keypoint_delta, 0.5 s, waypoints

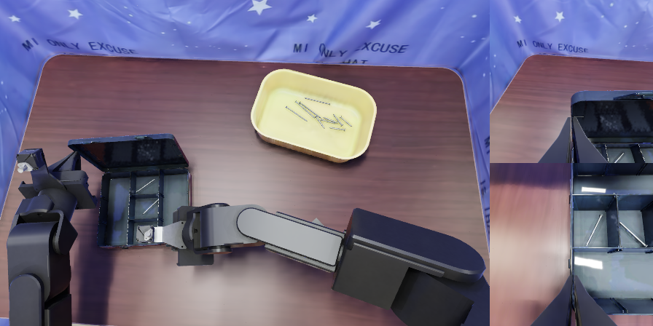R -157 685 67, -57 82 -3, -5 0 100, 2. L -325 574 202, -6 42 90, 100 2 5, 2. Camera 723, -3 95 31, 100 4 0

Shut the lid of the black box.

R500501501501500506502500497 L503507470497483506506484507
